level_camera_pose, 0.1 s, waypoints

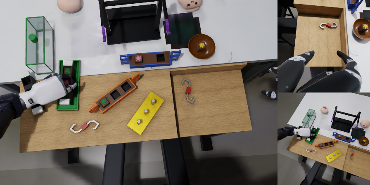R 403 844 228, -60 80 3, -10 -11 99, 46, tips -3 90 170, -5 153 186, -15 93 120, -33 96 122, -55 97 120. L -270 932 255, 5 79 61, 99 -12 8, 70, tips -2 96 161, -2 188 162, 8 104 106, 27 105 107, 46 109 109. Camera 1014, 0 97 23, 100 0 0
R601711307440580503490489599046t500500500i500500500m500500500r500500500l500500500 L433733314505579561599488508070t500500500i500500500m500500500r500500500l500500500

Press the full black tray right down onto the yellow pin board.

R601711307440580503490489599051t500501500i500499500 L433735315505580560599488508077t500501500
